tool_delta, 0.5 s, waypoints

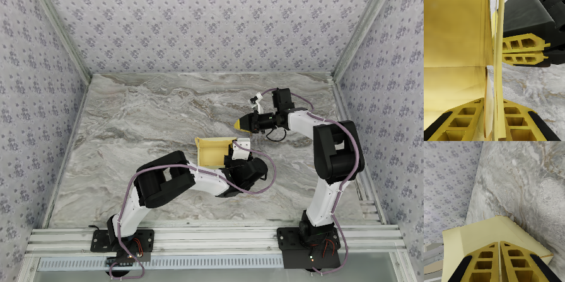R 94 822 561, -91 40 9, 41 85 32, 0. L 91 859 501, -2 25 97, 100 2 1, 9. Camera 942, 0 86 52, 100 0 0

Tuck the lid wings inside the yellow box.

R500500500 L499499500500500500491
